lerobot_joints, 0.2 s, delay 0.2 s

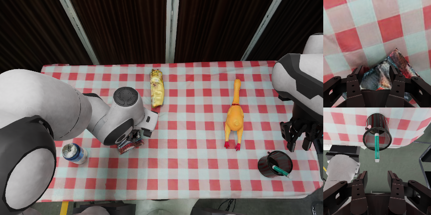R joints 21 -8 -37 -136 -19 91 -61, 283 -406 236, -64 -10 -76, 15 -99 0, 38. L joints 12 13 -25 -156 25 165 21, 367 125 27, -1 2 -100, -97 24 1, 48. Camera 108 -2 899, 39 3 -92, 5 -100 -1
{"right_j1.pos": 20.8, "right_j2.pos": -7.7, "right_j3.pos": -36.6, "right_j4.pos": -135.9, "right_j5.pos": -19.0, "right_j6.pos": 91.1, "right_j7.pos": -60.6, "right_grip.pos": 45, "left_j1.pos": 11.7, "left_j2.pos": 12.6, "left_j3.pos": -25.1, "left_j4.pos": -156.0, "left_j5.pos": 25.3, "left_j6.pos": 165.4, "left_j7.pos": 20.9, "left_grip.pos": 57}

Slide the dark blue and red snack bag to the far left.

{"right_j1.pos": 20.8, "right_j2.pos": -7.7, "right_j3.pos": -36.6, "right_j4.pos": -135.9, "right_j5.pos": -19.0, "right_j6.pos": 91.1, "right_j7.pos": -60.6, "right_grip.pos": 45, "left_j1.pos": 23.4, "left_j2.pos": 12.6, "left_j3.pos": -24.7, "left_j4.pos": -156.6, "left_j5.pos": 23.2, "left_j6.pos": 166.7, "left_j7.pos": 35.7, "left_grip.pos": 56}
